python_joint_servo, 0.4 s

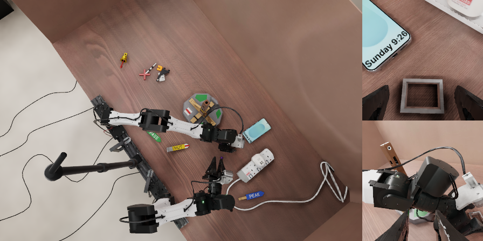R joints -27 67 33 2 -71 -11, 309 -225 223, 68 71 -19, 63 -70 -34, 24. L joints -47 149 116 -12 2 2, 459 -224 19, 48 -53 -70, -74 -67 0, 70. Camera 181 -132 1406, 8 12 -99, 81 -58 0
right.servo_j([-0.464, 1.161, 0.584, 0.029, -1.234, -0.187])
right.gripper.move(0.024)
left.servo_j([-0.812, 2.607, 2.025, -0.211, 0.037, 0.035])
left.gripper.move(0.070)

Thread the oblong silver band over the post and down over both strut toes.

left.servo_j([-0.813, 2.634, 2.057, -0.222, 0.043, 0.041])
left.gripper.move(0.071)
